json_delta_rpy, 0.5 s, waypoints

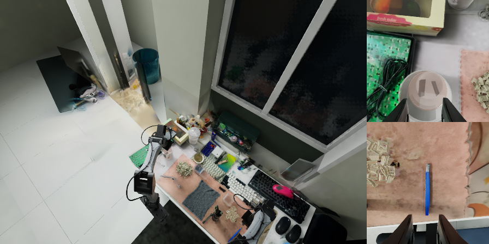R 307 -239 106, -19 3 -98, -9 -100 -1, 24. L 321 434 192, 45 14 -88, 14 -99 -9, 30. Camera -39 -81 1301, 41 42 -81, 71 -70 0

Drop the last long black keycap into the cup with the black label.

{"right": {"position": {"x": 0.1, "y": -0.2, "z": 0.0}, "rotation": {"roll": -0.1, "pitch": 0.0, "yaw": 0.0}, "grip": 0.25}, "left": {"position": {"x": 2.3, "y": -1.3, "z": 17.6}, "rotation": {"roll": 1.4, "pitch": -2.8, "yaw": -1.3}}}
